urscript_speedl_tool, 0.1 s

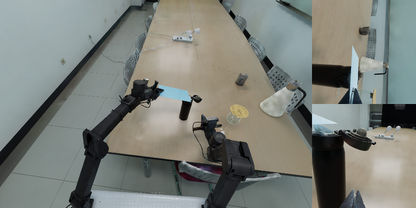R 302 705 521, -15 -10 98, 99 0 15, 0. L 43 578 620, 76 27 59, 31 -95 3, 1. Camera 860, 1 75 66, 100 -1 0

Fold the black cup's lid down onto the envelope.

speedl(in_tool([0.000, 0.000, 0.000, 0.00, 0.00, 0.00]), a=5) # right
rq_move(255) # right
speedl(in_tool([0.001, 0.003, 0.004, 0.00, 0.00, 0.00]), a=5) # left
rq_move(255) # left
